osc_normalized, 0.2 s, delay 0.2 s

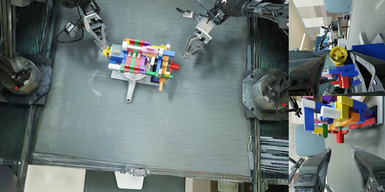R 103 -137 112, -69 59 -43, 50 -4 -87, 40. L 102 152 128, -92 -40 -2, 3 -2 -100, 50. Camera -272 -11 1031, 23 1 -97, 7 -100 0

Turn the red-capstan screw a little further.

[0.000, 0.000, 0.000, 0.000, 0.000, 0.000, -0.30, -0.002, 0.000, 0.000, 0.000, 0.000, 0.000, -0.56]
